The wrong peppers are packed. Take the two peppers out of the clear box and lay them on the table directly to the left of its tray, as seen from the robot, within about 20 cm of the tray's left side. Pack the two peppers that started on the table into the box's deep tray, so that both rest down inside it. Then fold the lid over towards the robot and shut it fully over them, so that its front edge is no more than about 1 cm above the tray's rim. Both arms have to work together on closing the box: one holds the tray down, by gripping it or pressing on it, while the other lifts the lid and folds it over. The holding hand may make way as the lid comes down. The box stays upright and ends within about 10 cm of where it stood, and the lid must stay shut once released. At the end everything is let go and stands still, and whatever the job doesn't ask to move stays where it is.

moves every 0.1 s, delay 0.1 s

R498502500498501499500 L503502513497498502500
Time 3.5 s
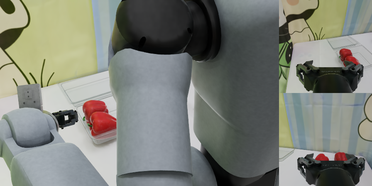C539 R561647497449528581584500554102e651622361 L445646410486557581598498519102e505599276

R497504500496501498500 L506504526494495504500
R495502501496501498500 L513500537495496505500e455510508
R495502501496501498500 L514499539495496505500e412484504
R495502501496501499500e503504511 L516503535493497505500
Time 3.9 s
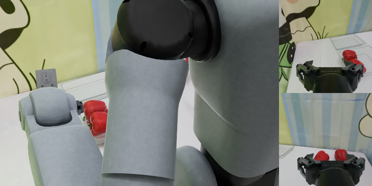C539 R560650496451536580585500552102e650623363 L446648422474563574596506528102e488601281

R495502501496502498500e504505514 L515506535492496505500e382480542
R494504501495501497500 L515506536491496505500e391494565
R492503500495501498500 L513506537491495506500e410508583
R493503502495502497500 L512507537489496506500e429515594
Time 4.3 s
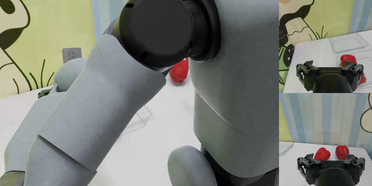C539 R559653497455543578587501550102e650626367 L451650436465568564593515534102e452598301

R492503501495502497500e498508517 L511508536488497505500e449516597
R493501502496501498500e502507520 L509506535489498505500e466516593
R492505501494501497500 L510506532486500502500e471501589
R492506501492502496500 L512507527485503498500
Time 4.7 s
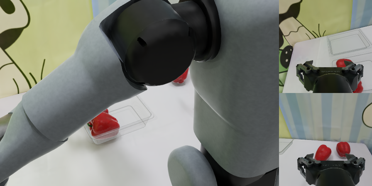C539 R557656497459553574588501548102e650628376 L457654448462578550591524533102e434601334

R493501501496501499500e527495547 L502502517491502499500
R495502502497499495500 L501503506492503497500e485474525
R492508499493501496500 L507507499488505493500e484466521
R491506503494501495500 L505504499487506492500
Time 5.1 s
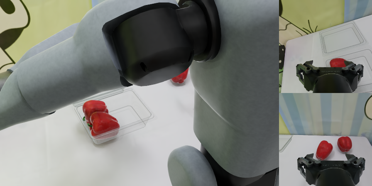C539 R554658497463561570589503545102e656627394 L461656451471588538595521523102e425589353

R492509502492502495500e507491564 L503504497488507491500
R492507504493501495500e501492557 L501504496488507491500e483420523
R493504505495501495500 L499504496489506493500e491421526
R495503503497501497500 L496502497492503496500
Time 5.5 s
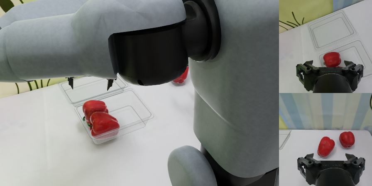C539 R551662497470571563591502542102e658625414 L466658450488596525599510509102e420565362

R495502502497500498500e498495522 L495502497493502497500
R497505500497501498500e500493523 L502504496493504495500e507445524
R499502504498501498500 L498502498493504496500
R499503501 L496502498495502498500
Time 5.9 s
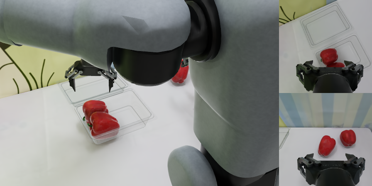C539 R549664497472575560591502541102e656624423 L467659448496599515600503503102e422543372

R499502503498501499500e500493518 L497502499495502498500
R498503501498501498500e499491524 L501503497494503496500e518459525
R500500504 L496500500497501499500
L493500500
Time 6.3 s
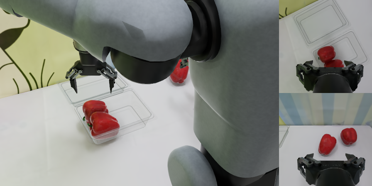C539 R548664497473577558592501540102e656622428 L467660448500600509600500500102e426531379

L498500499
hold
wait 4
R496507508500503500490 L501510502500500500493
R491513515500506500490 L501519504500500500493
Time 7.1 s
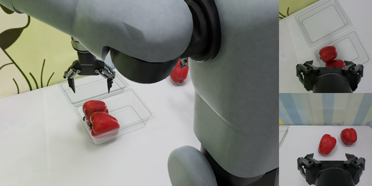C539 R549665499475577559592500538100e653623430 L467661448500600509600500501101e428530381

R487517518499508500493e477507518 L502524505500501500494
R486518520499509500500e477503523 L502524507e512497526
R487517522501507500500 L502523506e514493528
R487518518500506500500 L498520503
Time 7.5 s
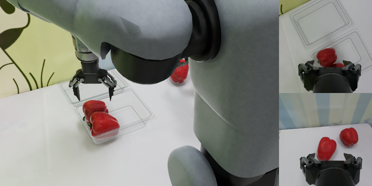C539 R544672507482577562596501527093e646625435 L468670450500600509600500500095e430532388

R491517514499504500500 L498519502
R493514513e493495516 L500518500
R496514512e499490518 L500516501e510498517
R498513513 L500516501e512496519
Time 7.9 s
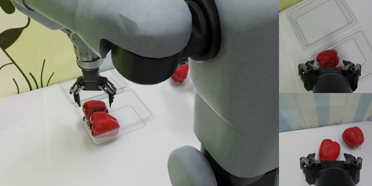C539 R541678512484577562597501524093e641626439 L468678451500600509600500500095e432534394

R498513511 L498514501
R497512509 L499514500
R497507505500500500460e497497507 L500508499500500500460
R497502501500500500460e499496506 L500503500500500500460e504497505
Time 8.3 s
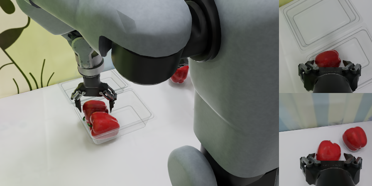C539 R540683516484577562597501523082e640625441 L468682451500600509600500500085e435534398

R499499500501500500460 L500501501500500500460e504496505
R500500500500500500460 L500500501500500500460
R500500500500500500460 L500500500500500499460
R500500500500500500460 L500500500500500500460
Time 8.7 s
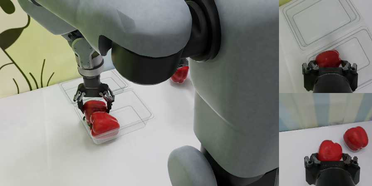C539 R540683516484577562597501523077e640624443 L468682451500600509600500500080e436533399

R500491500 L500490500
R499482500 L501479500
R494469496501497501490 L498466499
R490461492501494501490e505486515 L494460496e503466480
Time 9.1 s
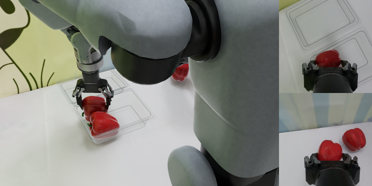C539 R540677515484577561597500524077e640623444 L467675451499600509600501500080e435527395

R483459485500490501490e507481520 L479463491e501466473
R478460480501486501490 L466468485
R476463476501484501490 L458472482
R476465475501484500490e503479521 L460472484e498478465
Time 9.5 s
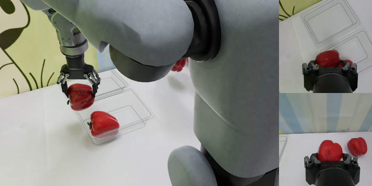C539 R533663507474578557591501541077e642617451 L454661447499600509600501500064e434517383

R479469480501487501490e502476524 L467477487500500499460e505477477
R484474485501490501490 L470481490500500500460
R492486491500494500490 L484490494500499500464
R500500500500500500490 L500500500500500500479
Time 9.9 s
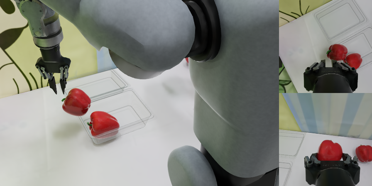C539 R526653501465577553584501554077e643611456 L443653442500600509600500500004e434511374

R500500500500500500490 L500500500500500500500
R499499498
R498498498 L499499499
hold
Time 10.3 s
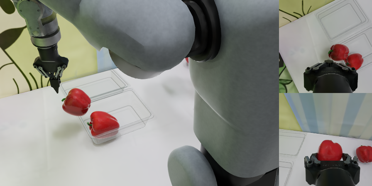C539 R527653501466577553585501553077e643611456 L443653442500600509600500500000e434511374

hold
L502499500500507500540
L503498501500513500540
L506497503500516499540e511488511
L506496504500518500540e516484516
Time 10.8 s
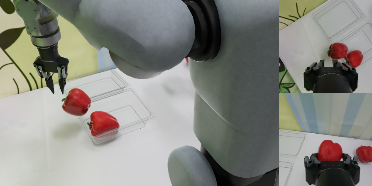C539 R527653501465577553584501554077e643611456 L445653443503600509599499483040e435510375

L502496503500519501540
L504497502500519500540
L504497502500519500534e518486516
L505497503500519500521e522483520
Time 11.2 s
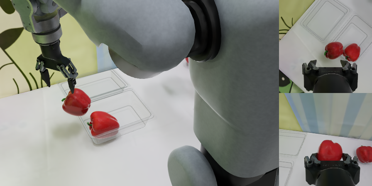C539 R526653501465577553584501554077e643611456 L447652444505600508590499456092e440506379

L502497502500519501509
L503497502500518500500
L505496503500519500500
L504496504500519500500e508495508
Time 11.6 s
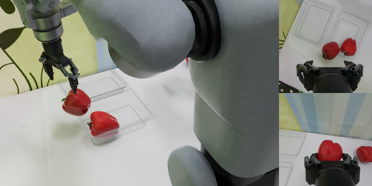C539 R526653501465577553584501554077e643611456 L449650444507600506571500429101e446502385

L504497503500519500500
L504497503500519500500
L505497502500519500500
L505497503500519500500
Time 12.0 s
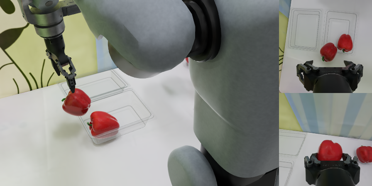C539 R526653501465577553584501554077e643611456 L450649445508600504547500412101e448501387

L505497503500519499500e500501501
L505497504500519500500e498502500
L506498503500516500500
L506498503500514499500
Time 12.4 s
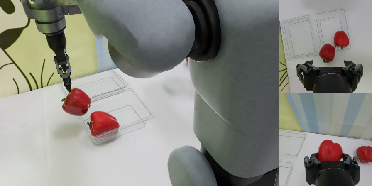C539 R526653501465577553584501554077e643611456 L452648446509600502525500403101e448501388

L503500501500508499500
hold
hold
hold
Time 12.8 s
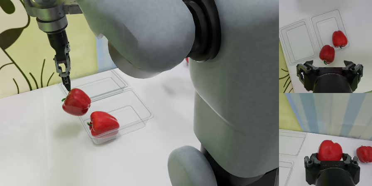C539 R526653501465577553584501554077e643611456 L453648446510600501519499402101e448502389

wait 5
L502511501500500500488
L503523502500500500488
L503529501500500500492
L502528502
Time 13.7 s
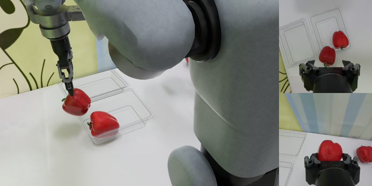C539 R526653501465577553584501554077e643611456 L454655446510599502518500402090e447505392

L501525501
L500522501e492518508
L499519501e491516505
L500518501
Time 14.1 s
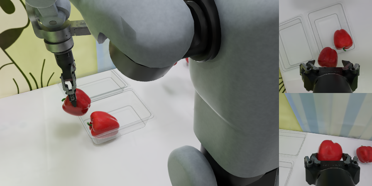C539 R526653501465577553584501554077e643611456 L454665446510600501518500402090e445512397

L499517501
L499516500
L499509500500499501460
L499502501500499501460
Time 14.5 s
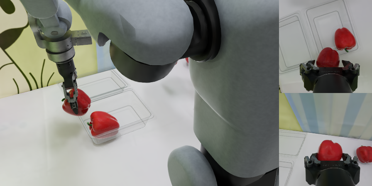C539 R526653501465577553584501554076e643611456 L454671446509600501519500402080e444516399

L500499501500500500460
L500499501500500500460
L499499501500500500460
L499499501500500500460
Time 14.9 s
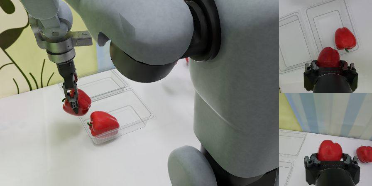C539 R526653501465577553584501554076e643611456 L454671447509600502519500402069e444516399

L499490500
L499480500
L492480496500493500490
L486485491500486500490e488494475
